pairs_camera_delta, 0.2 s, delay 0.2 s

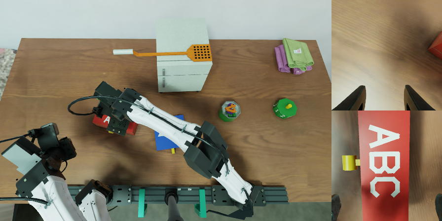R -180 35 725, -32 24 91, 26 -91 33, 89. L -365 119 652, -24 -22 95, 92 -36 15, 37. Camera 794, 1 -34 -94

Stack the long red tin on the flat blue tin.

R: position x=-4 y=+14 z=+33 rotation rx=-0.5 ry=+0.5 rz=-0.7 grip=+1 | L: position x=+0 y=+0 z=+0 rotation rx=+0.0 ry=+0.0 rz=+0.1 grip=+1
